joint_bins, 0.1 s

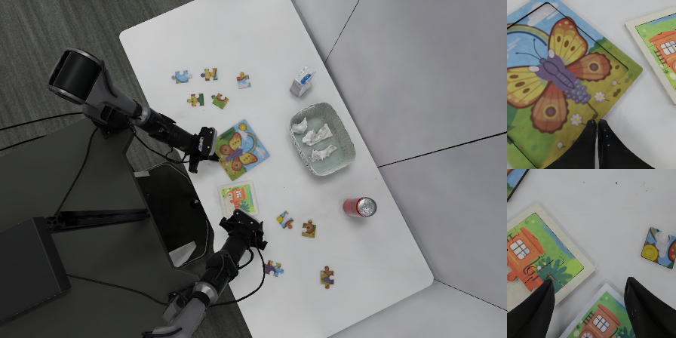R joints 29 84 -24 31 1 -41, 256 -161 66, 50 30 -81, 59 -80 7, 55. L joints -43 99 -27 1 -15 -12, 228 63 31, 41 -45 -79, -61 -78 13, 0. Camera 275 -124 1032, 5 10 -99, 91 -40 1

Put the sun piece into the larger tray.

120 138 107 114 155 109 142 134 130 140 129 107 136 0
